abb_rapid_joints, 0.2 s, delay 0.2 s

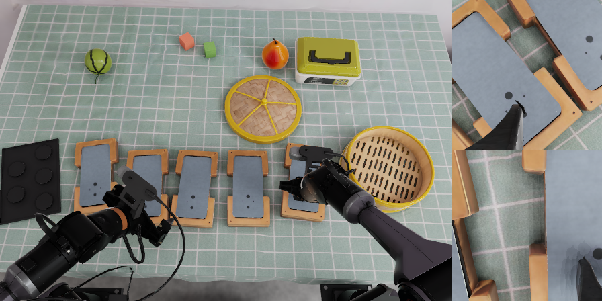R joints 26 88 -45 -7 41 41, 263 -207 49, 23 -3 -97, -13 -99 0, 21. L joints -38 58 -34 6 38 -7, 199 150 132, 41 -31 -86, -61 -79 0, 95. Camera 9 -4 872, 40 -1 -91, -1 -100 1
T_ROB_R: MoveAbsJ [25.8,88.2,-44.8,-6.7,40.9,41.3], vmax, fine, tool0;
T_ROB_R: g_MoveTo 21.0;
T_ROB_L: MoveAbsJ [-38.4,58.1,-34.0,5.9,38.0,-6.8], vmax, fine, tool0;
T_ROB_L: g_MoveTo 95.0;

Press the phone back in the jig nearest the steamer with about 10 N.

T_ROB_R: MoveAbsJ [26.0,89.5,-41.8,-7.6,37.0,42.5], vmax, fine, tool0;
T_ROB_R: g_MoveTo 19.7;
T_ROB_L: g_MoveTo 95.3;
